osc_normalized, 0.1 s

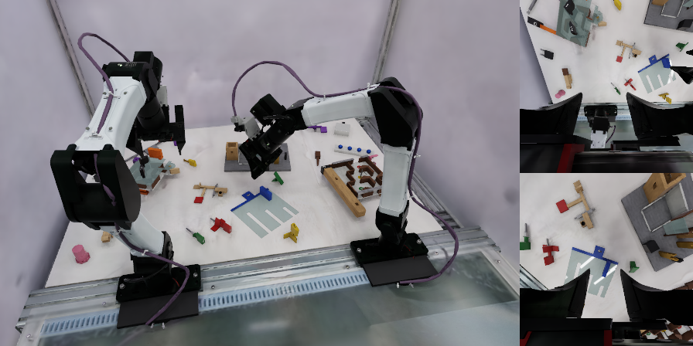R 291 6 112, 36 46 -81, 77 -64 -1, 61. L 236 274 255, 49 0 -87, -1 -100 0, 89. Camera -472 137 727, 76 -14 -63, -17 -98 0

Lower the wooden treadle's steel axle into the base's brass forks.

[0.018, 0.084, -0.042, 0.007, -0.014, 0.066, -0.37, 0.000, 0.000, 0.000, 0.000, 0.000, 0.000, -1.00]
